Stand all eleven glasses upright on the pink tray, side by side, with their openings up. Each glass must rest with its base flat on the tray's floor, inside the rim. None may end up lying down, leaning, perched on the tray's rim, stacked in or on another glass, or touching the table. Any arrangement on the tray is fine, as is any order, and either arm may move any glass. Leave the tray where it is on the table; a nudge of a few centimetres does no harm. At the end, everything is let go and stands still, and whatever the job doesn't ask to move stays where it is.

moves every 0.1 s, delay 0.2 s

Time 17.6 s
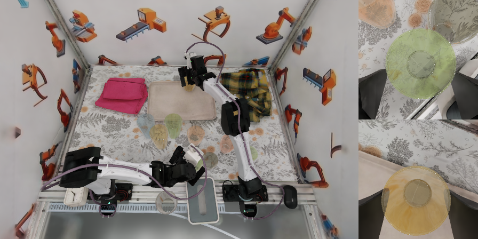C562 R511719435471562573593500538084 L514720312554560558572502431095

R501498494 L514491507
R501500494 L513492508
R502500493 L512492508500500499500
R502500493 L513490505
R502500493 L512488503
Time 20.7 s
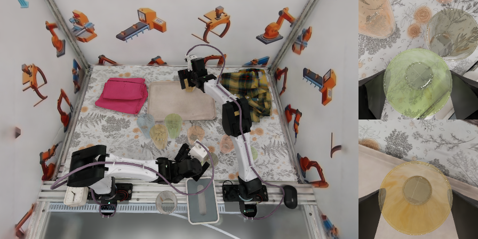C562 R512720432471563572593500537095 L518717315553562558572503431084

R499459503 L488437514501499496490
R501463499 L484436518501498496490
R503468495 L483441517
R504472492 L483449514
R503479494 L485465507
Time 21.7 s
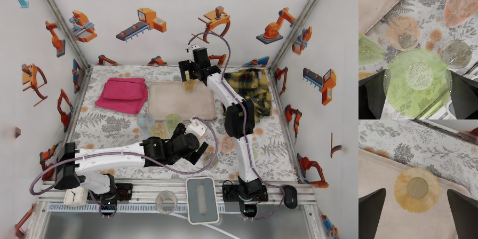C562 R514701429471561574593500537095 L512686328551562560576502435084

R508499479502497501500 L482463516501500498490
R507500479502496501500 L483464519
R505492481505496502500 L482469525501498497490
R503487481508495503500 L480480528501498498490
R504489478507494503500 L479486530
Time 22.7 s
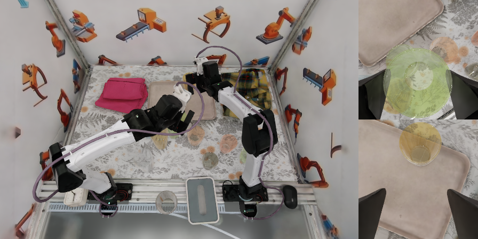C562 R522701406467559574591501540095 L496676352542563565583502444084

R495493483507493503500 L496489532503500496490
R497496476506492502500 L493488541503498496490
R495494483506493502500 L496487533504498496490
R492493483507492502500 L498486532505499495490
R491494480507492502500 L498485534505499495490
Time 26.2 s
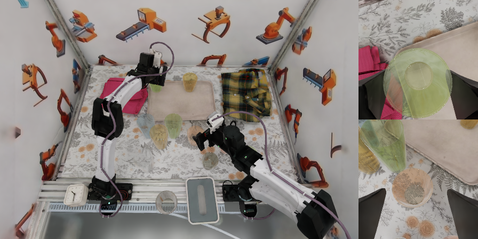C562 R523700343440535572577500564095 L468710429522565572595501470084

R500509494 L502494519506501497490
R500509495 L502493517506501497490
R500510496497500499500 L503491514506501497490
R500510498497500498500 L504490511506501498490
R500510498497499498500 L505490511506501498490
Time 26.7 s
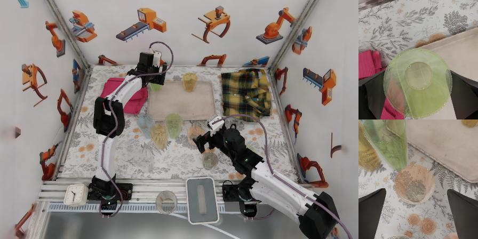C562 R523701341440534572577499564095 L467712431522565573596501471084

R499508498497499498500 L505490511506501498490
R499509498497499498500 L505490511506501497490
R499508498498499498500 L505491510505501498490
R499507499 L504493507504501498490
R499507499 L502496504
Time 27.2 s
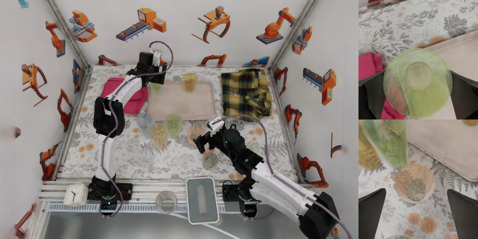C562 R524702341440535572577499564095 L468710433523562575595501470084

R499504499
R499502499
L499502498
L499502498
L499502498
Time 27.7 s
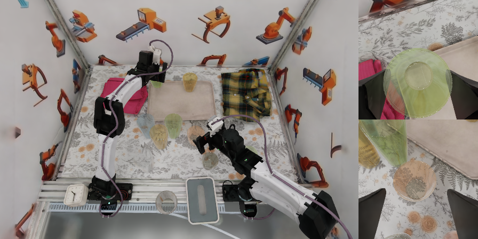C562 R524703341441537571577499564095 L469709435524560576595500470084

L499502498
L499502498
L499502498
L499502498
L499502498
R498506501497500498500 L499504498
R496513501495500496500 L498507497
R495520502492500494500 L497510497
R496521504491500492500 L497512497
R494518509492501493500 L498511498
R490508513494501495500 L499508500
R489499515497501498500 L500505500
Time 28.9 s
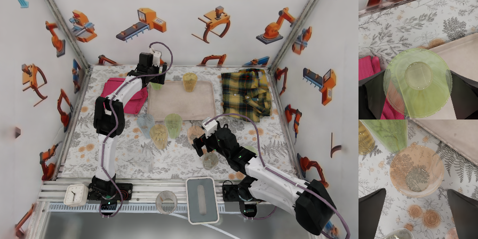C562 R523717340446555564576499565095 L468713433524562575595500470084

R488494516499501500500 L500503501
R488492516500501501500 L500502502
R488491516501501501500 L500502501
R488489517 L500502501
R488487517502501502500 L500504500
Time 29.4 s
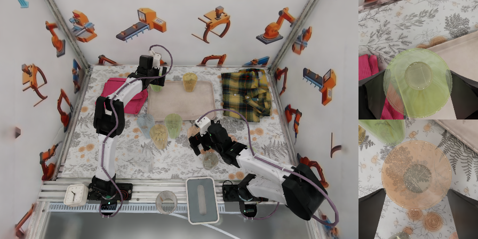C562 R521721343449562560576500565095 L468715433524561575595500470084

R489485515503501503500 L500503500
R489485516503501503500 L500504500
R490488515503501503500 L500505500
R490489514503501503500 L500506500
R491487513503501503500 L500505500
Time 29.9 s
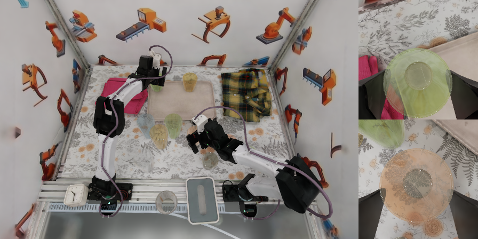C562 R519722345450564559576500565095 L468716434524561576595500470084

R492483513504501504500 L500504500
R492483513504501504500 L500505499
R493484512504501504500 L500505499
R494485511504501503500 L500504499
R494487510504501503500
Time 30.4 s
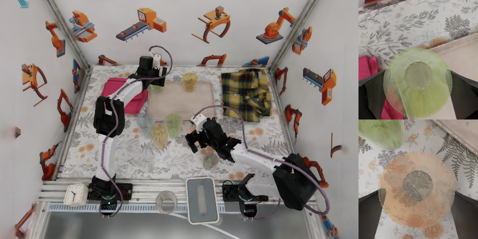C562 R518722346450564558576500565095 L468717433524561576595500470084

R496492506502501502500
R499497503
hold
hold
hold
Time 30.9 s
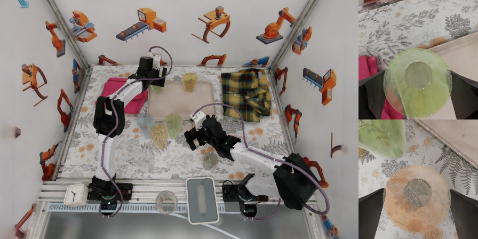C562 R516719348448561560576500565095 L468717433524560576595500470084

R500500500500500500460 L500501500500500500514
R500500500500500500460 L500501500500500500512
R500500500500500500460 L500501500500500500511
R500500500500500500460 L499502499
R500500500500500500460 L499503498
L499503498
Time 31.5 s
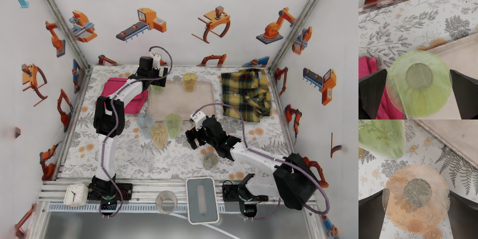C562 R516719348448561560576500565083 L468716434524560577595500470095

R500495500 L499497498
R500491500 L500490499
R500482500 L500478499
R501476499 L500467499
R503469504 L499452495500501500500
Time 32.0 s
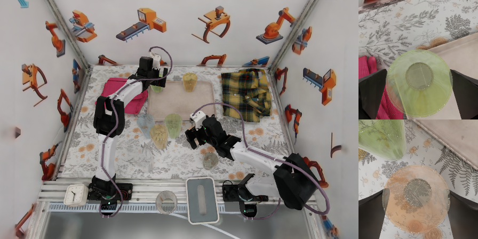C562 R516716348448561560576500565083 L468716433524561576595500470095

R506464508 L499442491501502500500
R510470516 L496447475501507501500
R513478521 L494445463503510501500
R511490515499497498490 L494447464505510501500
R510500519498495497490 L494453461506513501500
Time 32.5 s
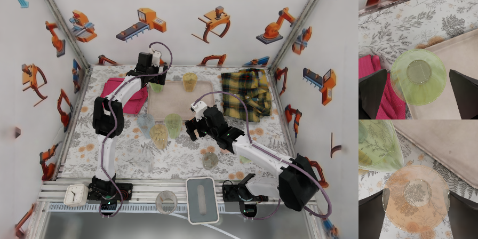C562 R517704356449558564578501562083 L468708429527562574594501465095

R510506524498494496490 L495462460506516501500
R511505527498495497490 L495472460505516501500
R511501531500494498490 L497467464507517500500
R510499532500493499490 L499462466510519499500
R508499530501493499490 L500461468510518499500
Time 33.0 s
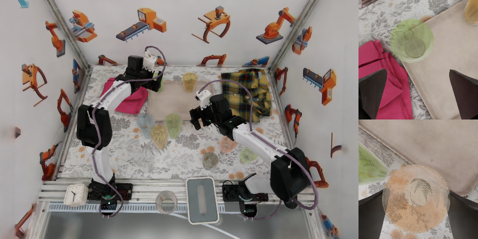C562 R522705368450560562579501561083 L464702414537562569587503451095

R509500531500493499490 L500461468511519499500
R509500531500493499490 L501463467511520498500
R508499530500493499490 L501468468509519499500
R509501531500493498490 L501469467509519498500
R509502531499493498490 L501470464508520499500
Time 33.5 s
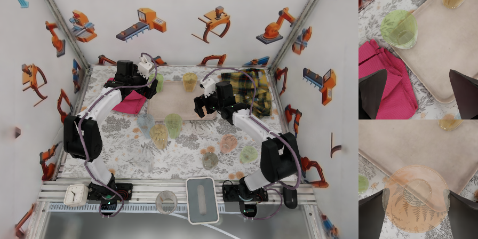C562 R527704384449559562578501562083 L462695402552557564575506434095

R509503528499493498490 L501474462507519499500
R510504529498494499490 L500475460506520499500
R509505529498494499490 L500478456505521499500
R507505528498494499490 L500482456503520499500
R507506528498494499490 L501486453503520499500
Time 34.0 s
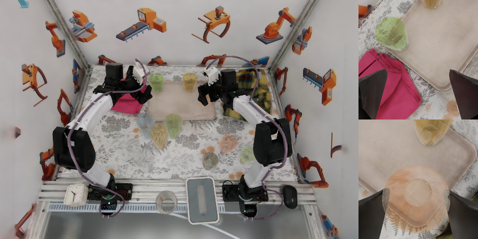C562 R532703402448559562577500564083 L459688392566550556558514420095

R506506529497494499490 L501489449503521498500
R505506528497494499490 L501493451502520498500
R504507529497494499490 L500492448502521498500
R503509529496494499490 L501493444502522497500
R502509525496494499490 L501494444501520497500
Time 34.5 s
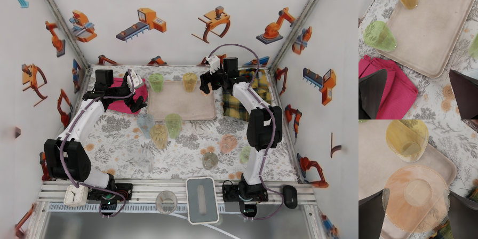C562 R534703416447558562576499565083 L457686380575548545542518411095

R501513519495495499490 L502496446501518497500
R500516512495495498490 L503498451500516497500
R499517509495496499490 L503500454499514497500
R499517506495496499490 L503500459498512497500
R500515502495496499490 L504498465498510497500
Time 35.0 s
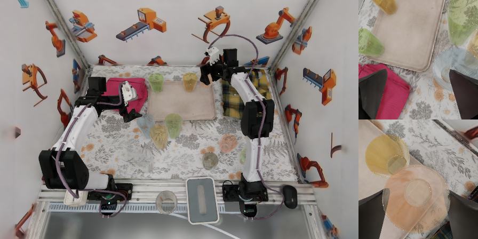C562 R534704429446558561575499566083 L455687367583546533525522406095

R500513501496496499490 L504498469497508496500
R500513499497496499490 L504499472497506496500
R500513499497496499490 L504500473497505496500
R500514500497496499490 L505499474497504497500
R500514501497496500490 L504498476497504497500
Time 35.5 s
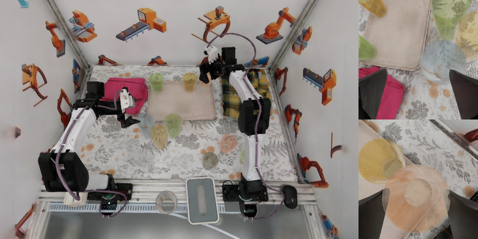C562 R534706432446559560574499567083 L455690362585545528518524405095

R500514500497496500490 L504498477497504497500
R501513498497497500490 L504497479496504497500
R501511497497497499490 L504496480496503496500
R501509496497497499490 L505494481496502496500
R501509496497497499490 L505494482495502496500
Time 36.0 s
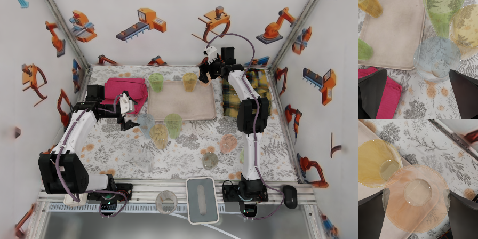C562 R533708433446559560574499567083 L454692360586545526516526405095

R501510495497497499490 L505492482496502497500
R501511495497497499490 L505491483496502497500
R501510495497497500490 L504492485496502497500
R501507496498498500490 L504496488496501498500
R500503498 L502499493496501499500
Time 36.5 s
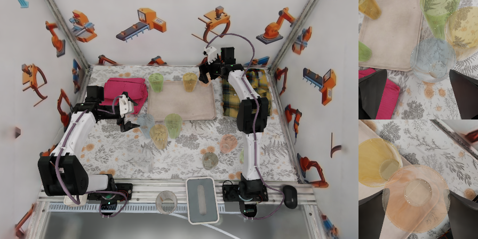C562 R534709433445560558573500568083 L455690357587543524515524404095

L501500497
hold
hold
L500498502
L500498503
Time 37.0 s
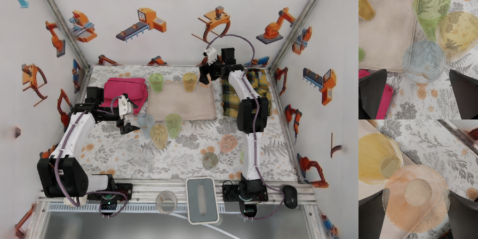C562 R534710433445561557572501569083 L455691355587543522515520403095

L500498503
L500498503
L499498503
L499499502
L500501502
L500502501
L500502501
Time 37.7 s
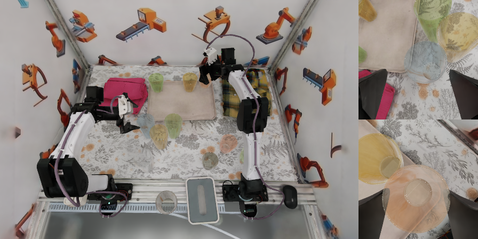C562 R534710433445561557572501569083 L455690356587543523515521403095

R501502500 L502508500497501500500
R501505499 L504515499495503500500
R501508499 L504523499491505500500
R501511499 L505528498489506500500
R501511501 L510527497488507499500
R501509503 L513522496490507499500
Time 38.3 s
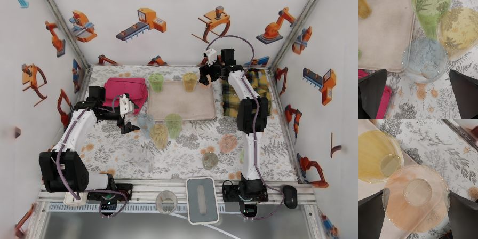C562 R534713431445562556572502569083 L456697357588545516512512401095

R501506503 L513515496492506499500
R501505504 L513510496494504499500
R501504504 L513507496495503499500
R501503504 L513506497496502499500
R501504503 L511507499496501499500
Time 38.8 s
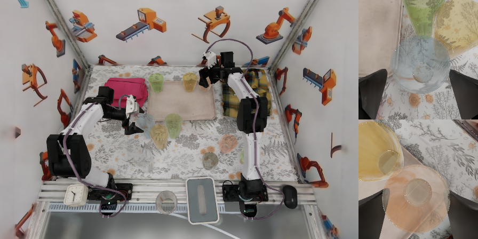C562 R534716431445562556572502569083 L460703356588546506504505400095

R501505502 L510508501496500499500
R501503502 L507507501496500500500
R501503503 L507507501496500500500
R501504503 L508507501496500500500
R501505502 L507506502497500500500
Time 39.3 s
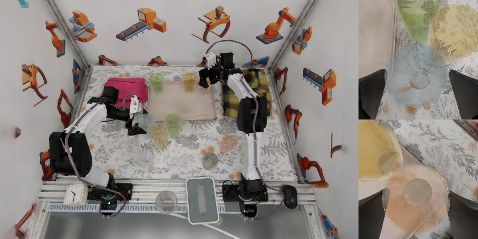C562 R534717432445562556572501569083 L463704355589546503503502400095

R501505502 L505505502
R501504502 L503504503
R501502503 L502503502
R501502502 L502503502
R501502502 L502503502
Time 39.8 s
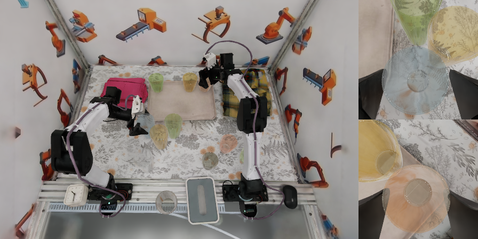C562 R534717432445561557572501569083 L464705355589546502502501400095

R501502502 L501503501
R501501501 L500503501
hold
hold
hold
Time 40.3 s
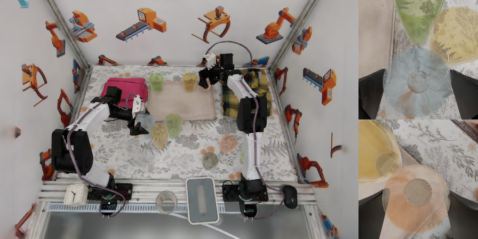C562 R534718432445561557572501569083 L465705356589546502503500400095

hold
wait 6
R500500500499500500514 L500501499499500500460
R500500500499500500514 L500501499500500500460
R500500500499500500512 L500501499500500500460
L500501499500500500460
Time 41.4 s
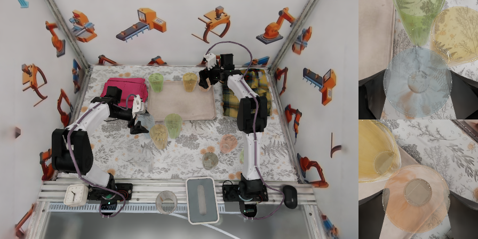C562 R534718432445560557572501569094 L465705356589546502503500400084

L500501499500500500460
hold
R501494500 L500497499
R501489499 L500493499
R501479498 L500485499
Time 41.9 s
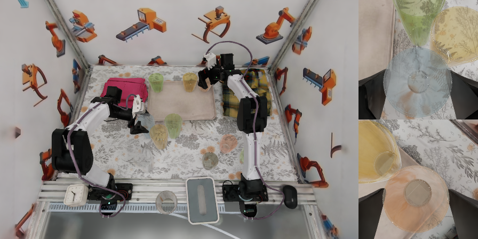C562 R534716433444560558572500569095 L465705356589546502503500400084

R501472497 L500477500
R501465491 L500467504500499500490
R501462483 L500458509501498500490
R502471468496500499500 L501459516501495500490
R503470456 L502465520499493500490
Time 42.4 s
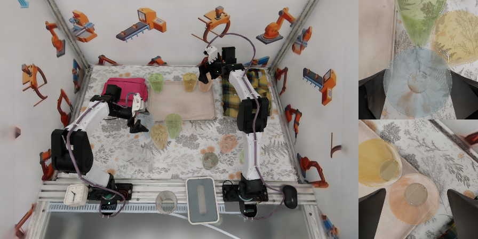C562 R534707433444560558572500569095 L465700358589546503503500400084

R502466459 L501475515498494500490
R501464460504500500500 L504482521499492500490
R500469461505501500500 L505489527499491500490
R500478454504501500500 L507491535500489500490
R499478469505501500500 L505488532503491499490
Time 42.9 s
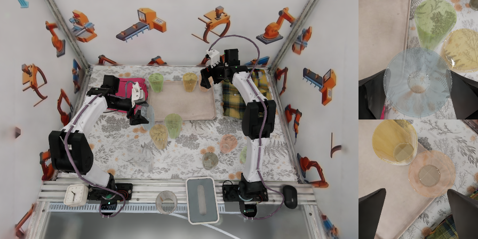C562 R536705418445564553572505569095 L466694363588547508511496401084

R498475471507501500500 L507485535505489499490
R497475469507501501500 L509483537506488499490
R498479457505502500500 L512484542506487500490
R497477468506502500500 L509485536506489500490
R497477469506502500500 L508485537507488499490
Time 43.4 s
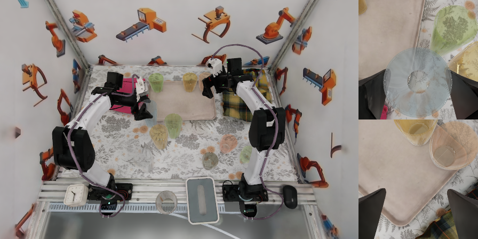C562 R537704402445566552572506569095 L469695372586548517522494403084

R498480466506502500500 L509482539508486499490
R500485456504503500500 L511482542508485499490
R500484467504503500500 L509484535507488499490
R500482469505503500500 L508483536507487499490
R500485466505503500500 L509480539508486499490
